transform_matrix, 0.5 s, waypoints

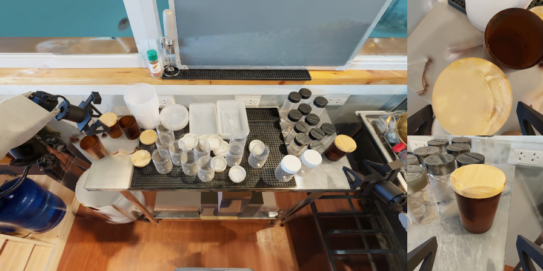R 477 -478 68, 91 28 -31, 30 -96 1, 82. L 651 465 91, 31 -47 -83, -83 -56 0, 86. Base. Head 0 55. Camera 158 60 721, 57 1 -82, 1 -100 0
right matrix: 0.296 0.296 0.908 0.477 0.099 -0.955 0.279 -0.478 0.950 0.007 -0.312 0.068; gripper: 0.082
left matrix: 0.462 -0.830 0.314 0.651 -0.684 -0.558 -0.469 0.465 0.565 0.002 -0.825 0.091; gripper: 0.086
base: 0.000 0.000 0.000
head: 0.000 0.966

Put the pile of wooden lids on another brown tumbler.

right matrix: 0.298 0.295 0.908 0.477 0.099 -0.956 0.278 -0.478 0.950 0.007 -0.314 0.068; gripper: 0.084
left matrix: 0.492 -0.780 0.386 0.652 -0.622 -0.625 -0.471 0.447 0.609 -0.008 -0.793 0.145
